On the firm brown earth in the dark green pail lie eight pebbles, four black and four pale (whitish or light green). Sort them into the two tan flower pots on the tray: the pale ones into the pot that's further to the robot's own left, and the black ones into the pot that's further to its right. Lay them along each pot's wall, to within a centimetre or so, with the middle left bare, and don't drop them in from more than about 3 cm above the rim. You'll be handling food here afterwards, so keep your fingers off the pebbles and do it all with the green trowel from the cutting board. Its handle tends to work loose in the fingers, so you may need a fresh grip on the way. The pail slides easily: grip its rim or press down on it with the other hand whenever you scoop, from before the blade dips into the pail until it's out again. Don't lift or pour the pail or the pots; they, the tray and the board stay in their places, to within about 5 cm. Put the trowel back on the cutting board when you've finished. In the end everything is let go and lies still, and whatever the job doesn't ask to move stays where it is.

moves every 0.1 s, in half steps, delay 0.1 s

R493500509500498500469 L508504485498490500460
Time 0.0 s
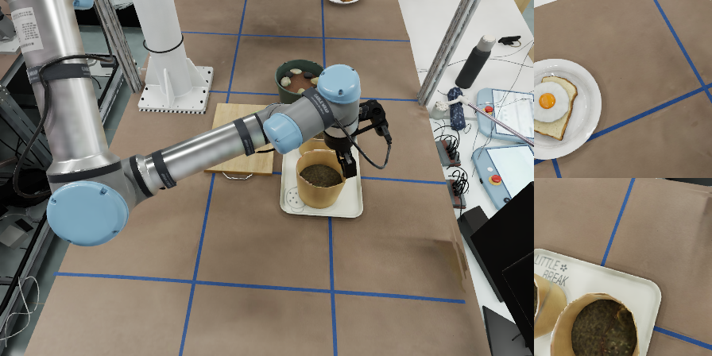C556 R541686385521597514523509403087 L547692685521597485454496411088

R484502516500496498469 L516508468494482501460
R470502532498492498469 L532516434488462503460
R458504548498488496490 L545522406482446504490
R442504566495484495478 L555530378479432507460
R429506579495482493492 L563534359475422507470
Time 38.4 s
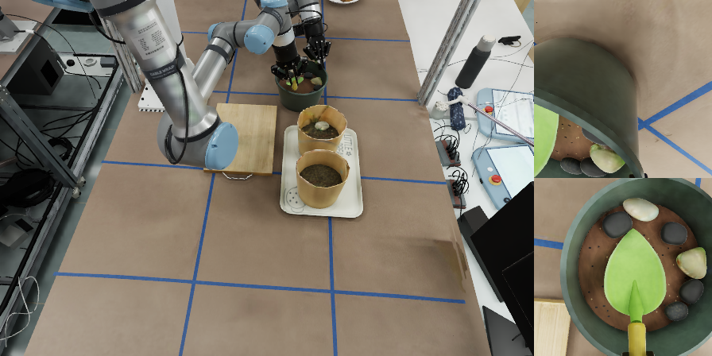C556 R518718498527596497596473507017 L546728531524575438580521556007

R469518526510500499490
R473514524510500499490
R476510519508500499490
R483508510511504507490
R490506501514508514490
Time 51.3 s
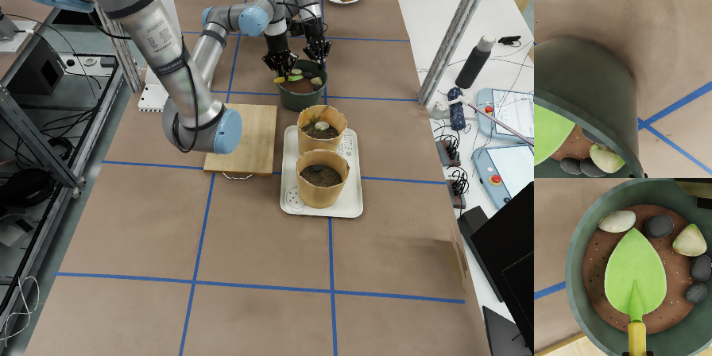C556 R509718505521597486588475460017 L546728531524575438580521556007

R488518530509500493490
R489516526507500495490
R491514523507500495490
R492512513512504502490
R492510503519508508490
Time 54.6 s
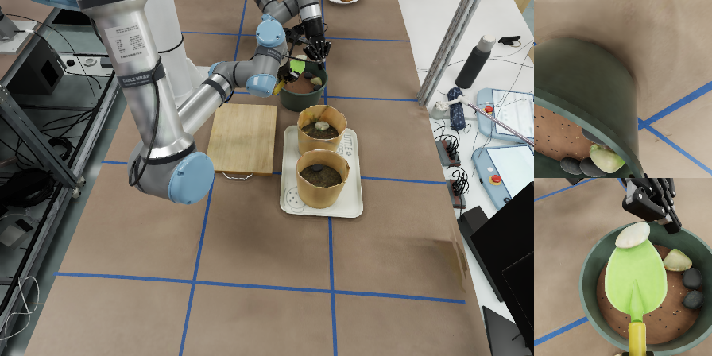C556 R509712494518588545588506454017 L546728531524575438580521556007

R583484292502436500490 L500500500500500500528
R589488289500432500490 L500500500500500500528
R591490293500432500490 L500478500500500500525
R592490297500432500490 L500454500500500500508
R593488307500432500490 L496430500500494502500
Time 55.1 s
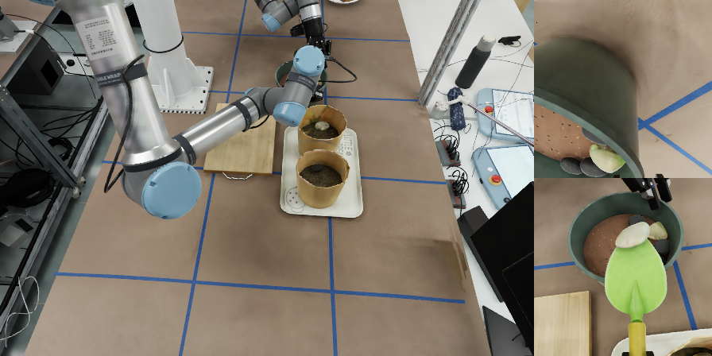C556 R522709464502588548599505486017 L546727530524575438580521556035

R594488313500432502490 L496412502502486502500
R588488332500438502490 L483432506503458508500
R582490349500442500490 L469456510505432511500
R562504385491456495490 L450478522505408509500
R544516418481466490490 L434492534507392507500
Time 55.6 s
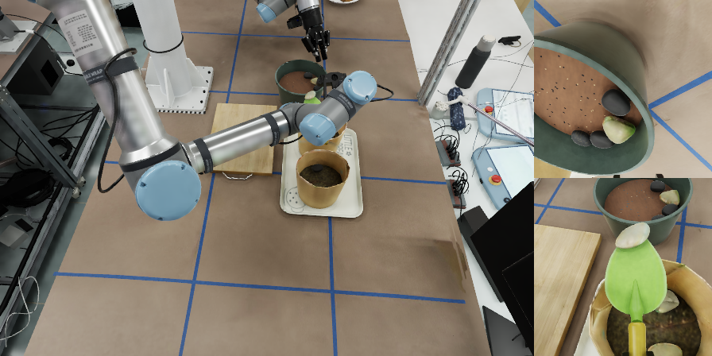C556 R536708436486588545598506520017 L544717531531576443570522568035

R524524453470478486490 L424496552504388500500
R511528476459488481490 L420496566501390494500
R502518498453492480490 L428494565499408488500
R494512513449496480490 L437494560498426486500
R492506519451496478490 L457494542499452488500
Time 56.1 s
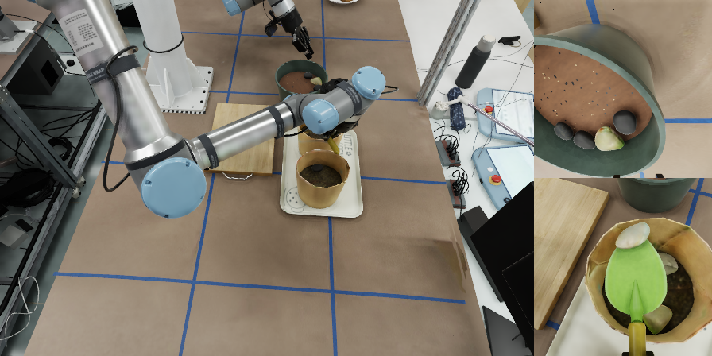C556 R540711428489595528595502530017 L534717537555578469524521595035

R493504523453494476490 L473496528499470492500
R493504525458492473490 L484496514500484496500
R493504525462490470490 L491498507500492498500
R495504525470488467490 L495500505
R495504523476486467490 L498500502
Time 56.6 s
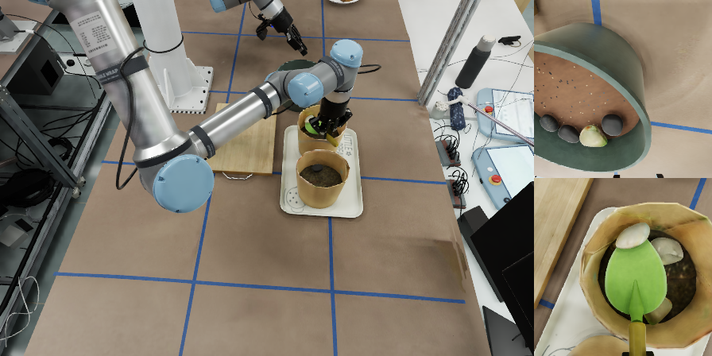C556 R539712431501600505594497533017 L530716542563575479509521597035

R496506519482484468490
R496504519486482467490
R496504517490482469490
R496504517492482471490
R505502505493486479490
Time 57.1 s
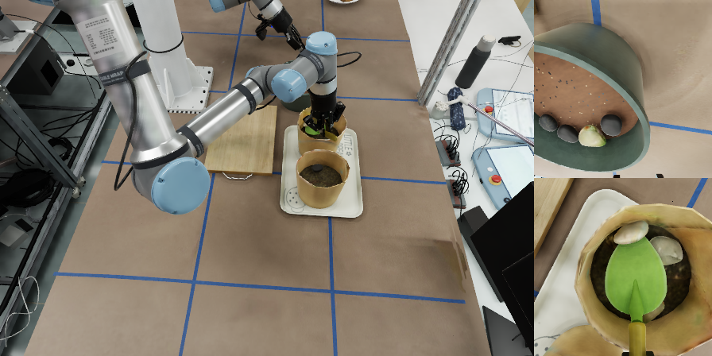C556 R539712434518598495590485542017 L529716542563575479508520598035

R512498497492490485490
R520482496478494487490
R524464497466498486490
R528460495464498488490
R531458490468500490490
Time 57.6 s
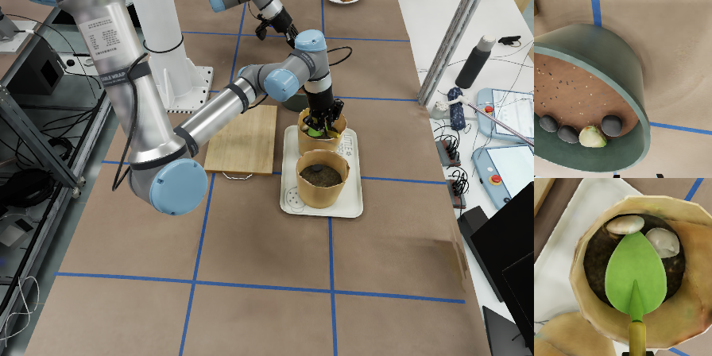C556 R541711433528595488586481548017 L529716542563575479508521598035

R523468491477500493490
R515480494487500496490
R508490499494500499490
R504496501
hold
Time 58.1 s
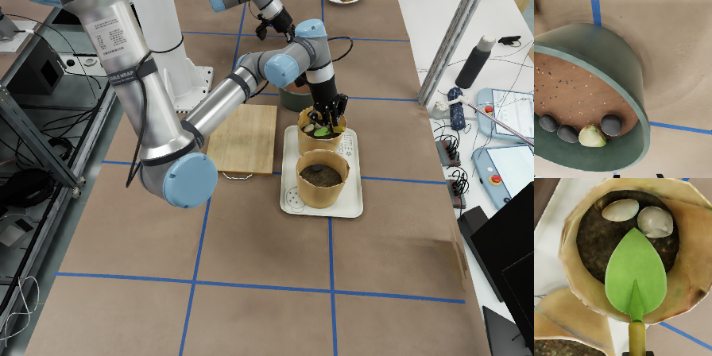C556 R544706432531592478585483549017 L530716542563575479508521598035

hold
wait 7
R501490496501506506490 L498526500
R503482492502514514490 L498552500
R505466479509524525490 L498570498
R508450471515532536490 L498580498
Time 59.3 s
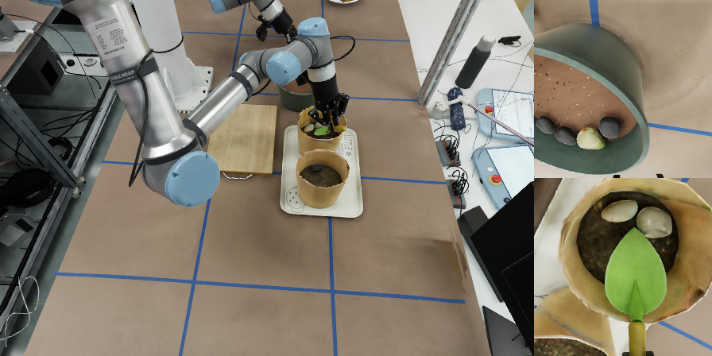C556 R544705432528593477587486548017 L530719542563575479508520598035

R509434463529530541490 L498562498
R511422458540528543490 L498542498
R487428473543540535490 L498524498
R465436492542554527490 L498512498
R434456524530574516490 L498506498
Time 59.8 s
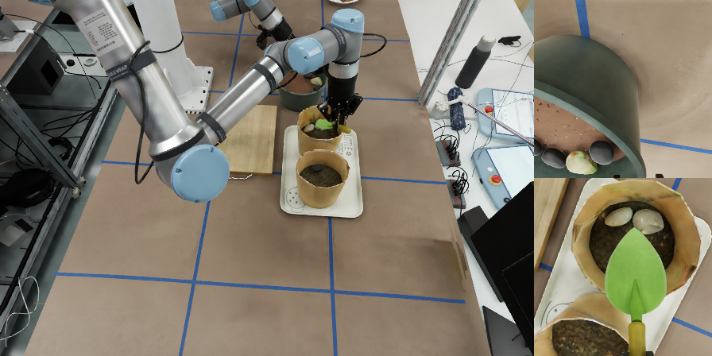C556 R545697427506599488595498531017 L530727542563575479508520598035

R409472550519588508490 L498504498
R390484574510600503490 L498502500500500500466
R381492593504606501490 L500500500500500500466
R377498614502608502490 L500498500500500500466
R379500628500610502490
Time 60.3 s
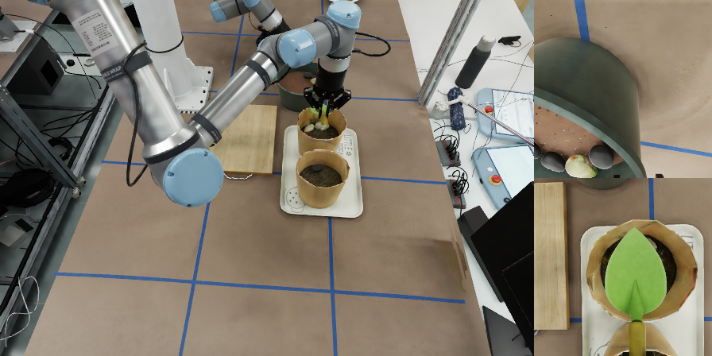C556 R532692434499600499599501486017 L529728542563575479508520598031

R383500644500610500490 L500498500500500500473
R388500655500610500490 L500498500500500500488
R398500668502610500490 L500498500500500500494
R405500679502610502490 L500498500500500500494
R420502679511610505490 L500498500500500500494
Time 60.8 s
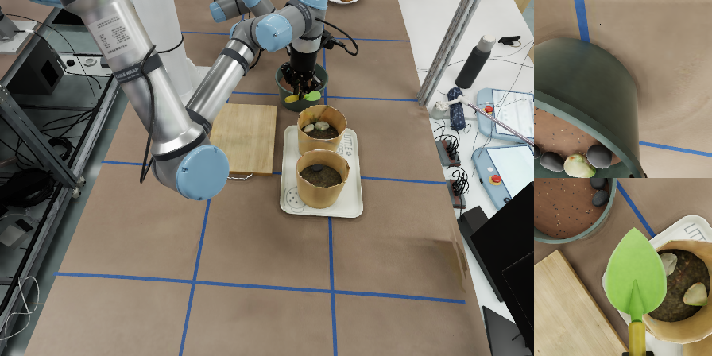C556 R515692456498600500575501434017 L529728542563575479508520598006

R429504678519610508490
R443504676527610509490
R454502677531610508490
R466504680533608510490
R476504682535608510490
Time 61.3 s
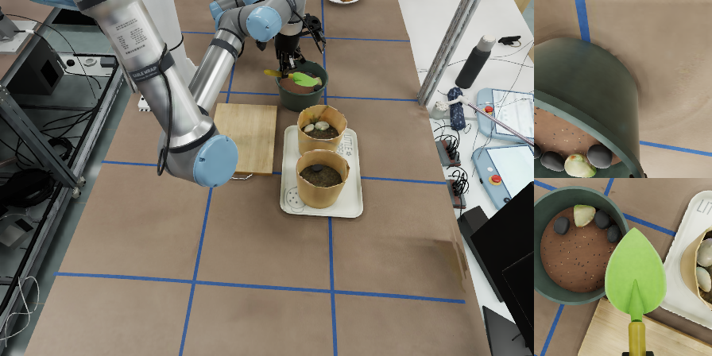C556 R506693482498599511526511404017 L529727542563575479508520598006

R487534673531592508490
R494562664527576507490
R496576629519552506490
R498582599510532503490
R498562565506518501490
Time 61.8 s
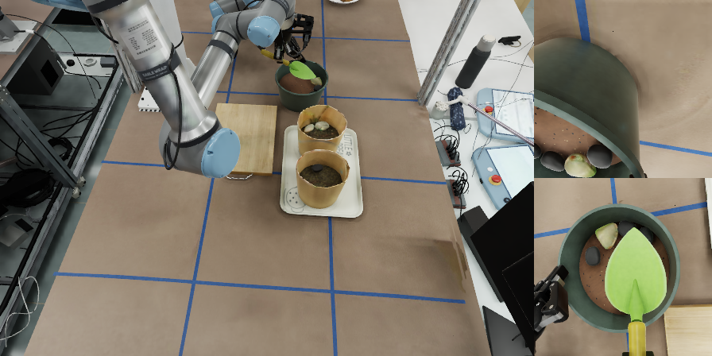C556 R504699507503597526482526405017 L529727542563575479508520598006

R497542539502508502490
R497524523
R498512512
R497506506
R497502504
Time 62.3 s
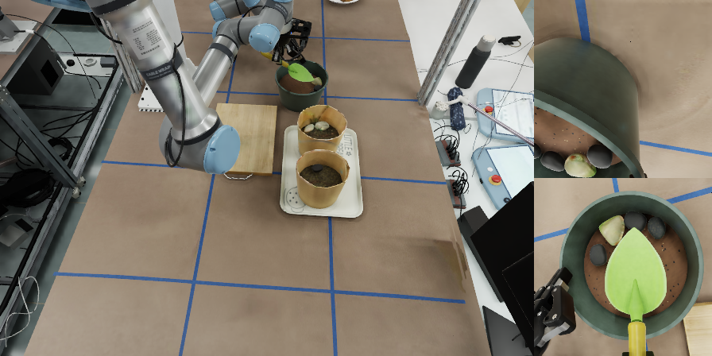C556 R504705513503596527476527407017 L529727542563575479508520598006

R498502502
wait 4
R500518500502502500490
R500538500502502502490
R502562500502504504490
R502580498503504506490
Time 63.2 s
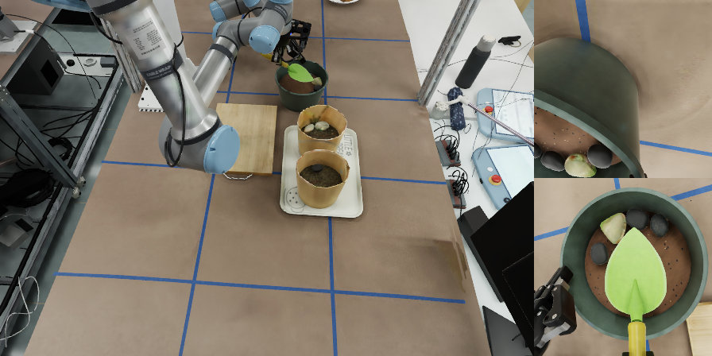C556 R504707513503596528476528407017 L529727542563575479508521598006

R502576498503504506490
R500566496
R505550489500502500490
R508536481500500496490
R513526474499500492490
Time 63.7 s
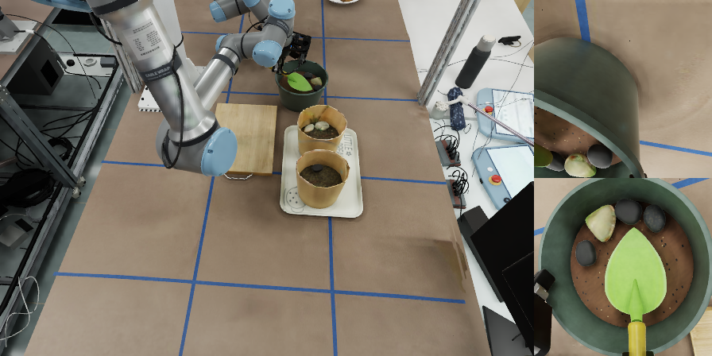C556 R505717513502596529474528408017 L529727542563575479508521598006

R514522470499500490490
R516518468499500490490
R518518468499500488490
R516514470499500490490
R515510474499500490490
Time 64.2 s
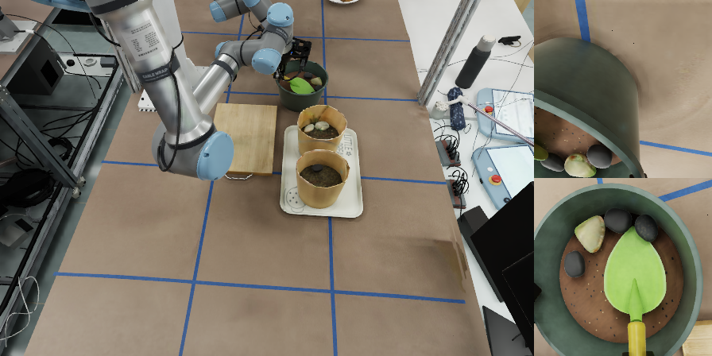C556 R507720509506596528475529408017 L529727542563575479508521598006

R508506483491496493490
R501502488483492494490
R493504493468486488490
R487504496455482481490
R484500498448480474490
